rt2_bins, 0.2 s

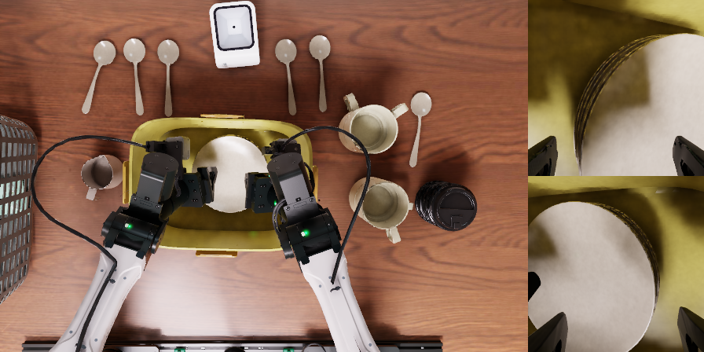R 391 -62 97, 26 37 -89, 2 -93 -37, 66. L 398 67 62, 31 -37 -87, 3 -92 40, 68. Camera 458 -52 1018, -7 -1 -100, 1 -100 1

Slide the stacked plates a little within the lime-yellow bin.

0 127 129 170 132 126 131 71 133 122 121 125 121 127 56
